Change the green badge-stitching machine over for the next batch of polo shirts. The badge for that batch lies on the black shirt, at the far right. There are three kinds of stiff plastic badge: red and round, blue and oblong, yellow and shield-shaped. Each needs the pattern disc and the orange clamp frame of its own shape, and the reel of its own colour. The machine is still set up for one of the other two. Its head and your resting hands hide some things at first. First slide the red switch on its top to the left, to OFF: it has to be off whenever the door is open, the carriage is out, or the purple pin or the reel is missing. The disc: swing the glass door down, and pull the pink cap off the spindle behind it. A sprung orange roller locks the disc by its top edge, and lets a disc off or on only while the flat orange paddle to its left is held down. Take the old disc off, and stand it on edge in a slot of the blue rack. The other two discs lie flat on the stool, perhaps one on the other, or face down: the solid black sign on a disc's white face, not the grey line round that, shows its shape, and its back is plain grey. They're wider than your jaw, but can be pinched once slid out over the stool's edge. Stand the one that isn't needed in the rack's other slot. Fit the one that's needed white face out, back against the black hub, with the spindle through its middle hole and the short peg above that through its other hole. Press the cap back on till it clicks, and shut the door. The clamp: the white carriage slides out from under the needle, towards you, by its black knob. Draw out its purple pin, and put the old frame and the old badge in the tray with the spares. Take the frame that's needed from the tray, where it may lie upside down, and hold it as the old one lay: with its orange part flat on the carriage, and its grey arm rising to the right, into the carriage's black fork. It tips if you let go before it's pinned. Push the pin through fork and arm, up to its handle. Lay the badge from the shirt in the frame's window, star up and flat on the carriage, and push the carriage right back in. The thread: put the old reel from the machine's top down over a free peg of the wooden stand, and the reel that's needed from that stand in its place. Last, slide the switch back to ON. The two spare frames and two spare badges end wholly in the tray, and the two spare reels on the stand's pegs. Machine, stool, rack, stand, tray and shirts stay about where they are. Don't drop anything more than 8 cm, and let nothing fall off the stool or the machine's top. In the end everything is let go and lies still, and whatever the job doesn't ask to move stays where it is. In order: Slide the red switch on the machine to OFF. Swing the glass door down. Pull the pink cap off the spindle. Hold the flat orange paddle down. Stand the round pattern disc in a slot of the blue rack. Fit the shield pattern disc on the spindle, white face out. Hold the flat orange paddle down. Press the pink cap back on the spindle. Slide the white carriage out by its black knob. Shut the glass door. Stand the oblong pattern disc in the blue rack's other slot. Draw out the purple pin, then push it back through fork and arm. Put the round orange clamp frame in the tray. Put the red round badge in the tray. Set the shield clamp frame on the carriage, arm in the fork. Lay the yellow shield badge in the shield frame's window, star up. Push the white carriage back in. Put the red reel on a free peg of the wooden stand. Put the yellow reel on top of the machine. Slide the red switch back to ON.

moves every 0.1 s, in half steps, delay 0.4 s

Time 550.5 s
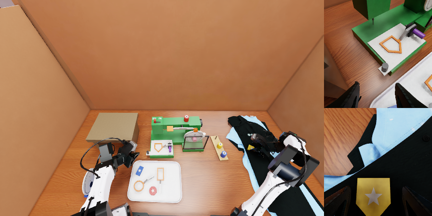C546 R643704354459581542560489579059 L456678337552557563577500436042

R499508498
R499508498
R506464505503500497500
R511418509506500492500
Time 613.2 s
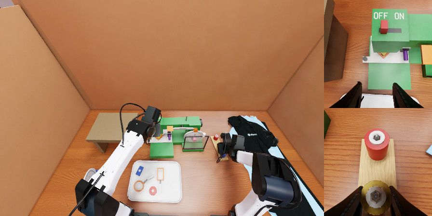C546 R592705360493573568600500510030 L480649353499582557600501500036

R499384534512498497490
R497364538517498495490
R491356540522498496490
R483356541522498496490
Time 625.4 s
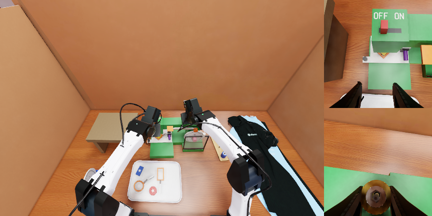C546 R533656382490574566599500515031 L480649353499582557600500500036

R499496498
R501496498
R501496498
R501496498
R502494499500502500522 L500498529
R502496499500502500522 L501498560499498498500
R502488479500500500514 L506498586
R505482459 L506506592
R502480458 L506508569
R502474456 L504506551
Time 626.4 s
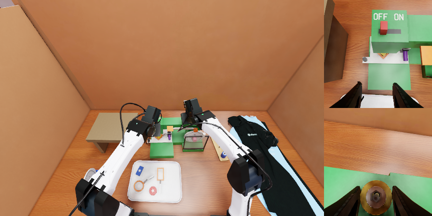C546 R533656382490574567599500515044 L481648355500582558600500500036

R503480453 L504506541501502502500
R500492465 L500534535497502503500
R497498482 L496566528491502505500
R496508493 L492570521489502505500
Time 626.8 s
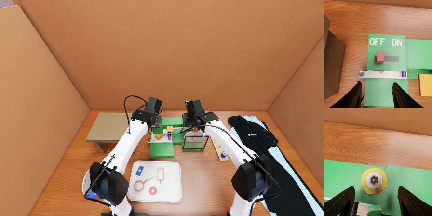C546 R534652378489573568599501515051 L482648368500582558600499502036

R496514495 L491580519487502506500
R496514495 L493576527490502503500
R496514495 L508546529496502501500
R495512497 L519522523498504501500
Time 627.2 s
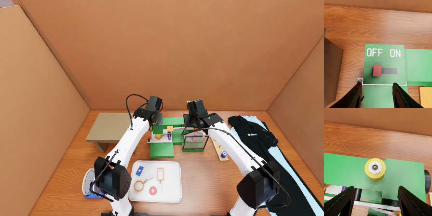C546 R535649373489572568599501515051 L483651372500581559600499502036

R495512497 L522504519502504499500
R498510499 L530496516
R500510500 L536498510500502500500
R501506502 L540504507
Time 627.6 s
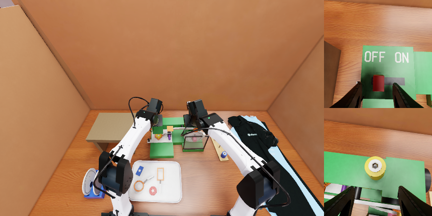C546 R535649373489573568599500515051 L483658376499582557600500502036

R501506502 L524510505
R501506502 L523510506
R501506502 L528510504
R501504502 L533510505
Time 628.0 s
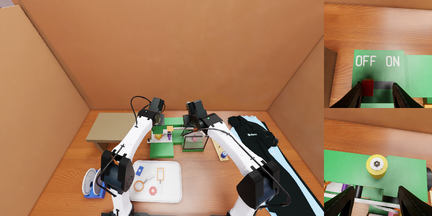C546 R534650372489573567599500515051 L486657377500581558600500500036

R501504502 L535510504
R501504502 L535510504
R501504502 L530510504
R501504502 L524510505
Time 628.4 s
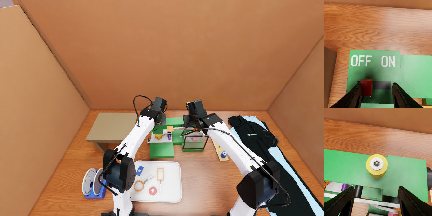C546 R534650372489573567599500515051 L488657377499581558600501501036

R501504502 L518510505
L516510506
L516510504
L516510504
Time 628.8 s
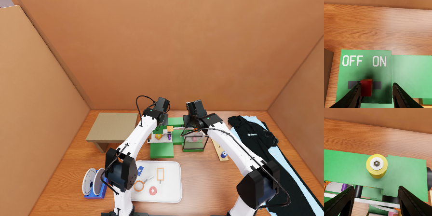C546 R534650372489573567599500515051 L491657377499581558600501501036

L513510502
L509508502
L506506500
L504502501
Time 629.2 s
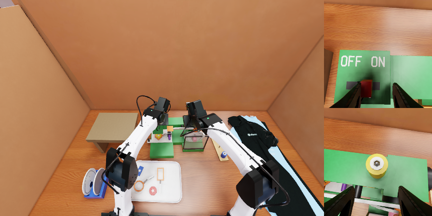C546 R534650372490574567599500515051 L491657377499582558600501501036

L502500499
hold
hold
L483498484498500501500
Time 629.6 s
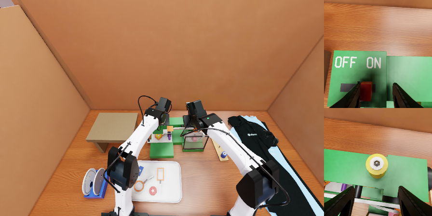C546 R534650372490574567599500515051 L492658378499582557600501501036

L466496470494498502500
L474458460500500500500
L485412455508500498500
L487414448510500497500
L489430449510500497500
L485458448506498500500
L479484450501496502500
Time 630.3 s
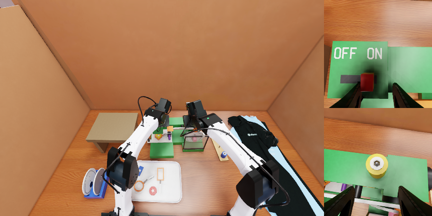C546 R534650372490574567599500515051 L492659374499585553600502500036

L477498457497496505500
L481484458501494504500
L485466455507494502500
L485464463509494502500
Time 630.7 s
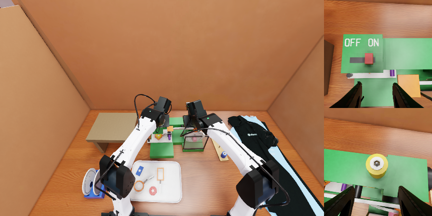C546 R534650372490574567599500515051 L493650367502583556600499498036

L479472477509494502500
L473486487505494503500
L474496491503494503500
L476494490503494503500
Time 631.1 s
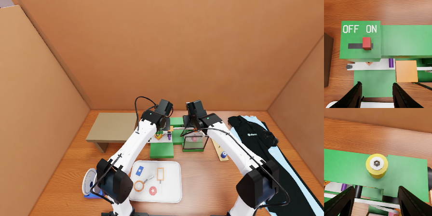C546 R534650372490574567599500515051 L494649362502584554600499497036

L476492490503494503500
L480488495505496503500
L483490499
L490498501
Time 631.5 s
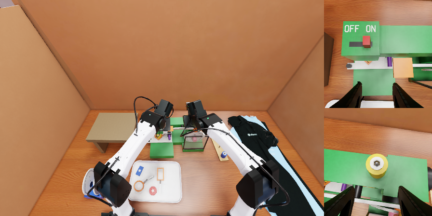C546 R534650372490574567599500515051 L494648360502583555600499498036

L496502501
hold
hold
hold
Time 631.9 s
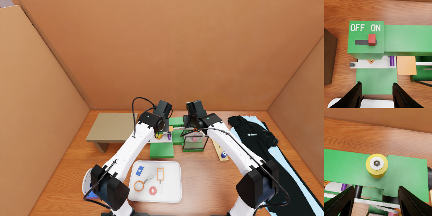C546 R534650372490574567599500515051 L492646359501582557600500499036

hold
hold
hold
hold
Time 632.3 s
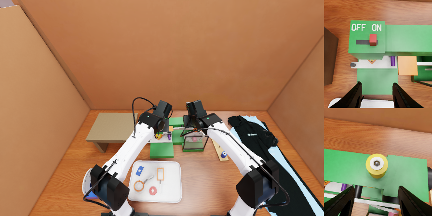C546 R534650372490574567599500515051 L492646359500582557600500500036

hold
hold
hold
hold
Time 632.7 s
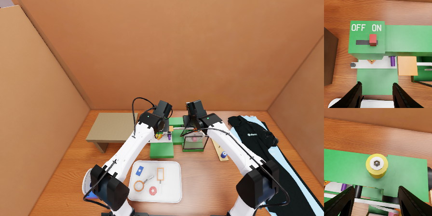C546 R534650372490574567599500515051 L492646359500582557600500500036

hold
hold
hold
hold
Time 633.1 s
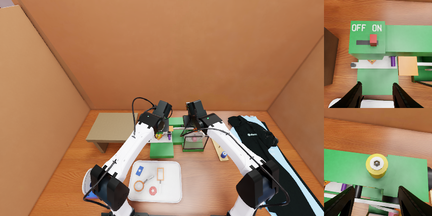C546 R534650372490574567599500515051 L491646359500582557600500499036

done
